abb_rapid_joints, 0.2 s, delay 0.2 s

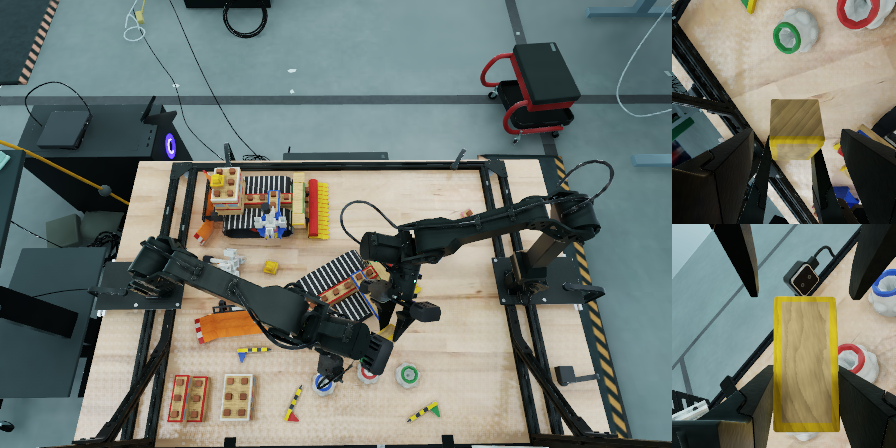R joints 1 95 64 -32 -54 -19, -148 -100 165, -83 23 -51, 52 64 -56, 31. L joints -22 118 107 -41 -12 103, -171 -58 193, -2 -64 -77, 52 65 -55, 49. Camera -304 19 1016, 43 -1 -90, -1 -100 0
T_ROB_R: MoveAbsJ [0.9,95.2,64.1,-32.2,-54.4,-19.2], vmax, fine, tool0;
T_ROB_R: g_MoveTo 30.9;
T_ROB_L: MoveAbsJ [-22.3,117.8,106.8,-40.8,-12.1,103.0], vmax, fine, tool0;
T_ROB_L: g_MoveTo 48.9;

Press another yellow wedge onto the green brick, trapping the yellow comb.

T_ROB_R: g_MoveTo 0.0;
T_ROB_L: MoveAbsJ [-21.5,121.8,108.1,-38.1,-11.3,103.6], vmax, fine, tool0;
T_ROB_L: g_MoveTo 49.7;
